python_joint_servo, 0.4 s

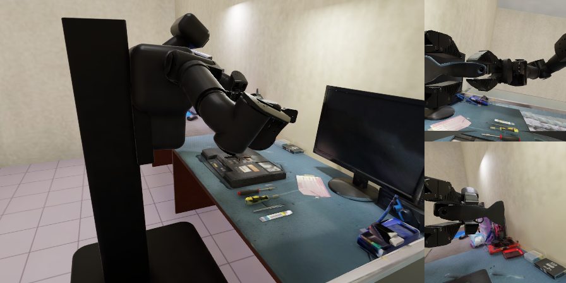R joints 13 -72 11 -140 -157 12 -1, 348 -31 273, 39 92 -7, -17 0 -98, 34. L joints 80 130 58 -93 -14 -47 27, 386 -12 266, 0 -100 0, -17 0 -99, 44. Camera -247 -1026 500, 36 88 -32, 93 -38 0
right.servo_j([0.221, -1.254, 0.188, -2.435, -2.733, 0.211, -0.020])
right.gripper.move(0.034)
left.servo_j([1.395, 2.273, 1.018, -1.628, -0.237, -0.826, 0.480])
left.gripper.move(0.044)

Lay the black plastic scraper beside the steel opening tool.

right.servo_j([0.537, -1.348, -0.132, -2.432, -2.748, 0.263, 0.037])
right.gripper.move(0.000)
left.servo_j([1.371, 2.216, 1.006, -1.618, -0.256, -0.886, 0.460])
left.gripper.move(0.062)
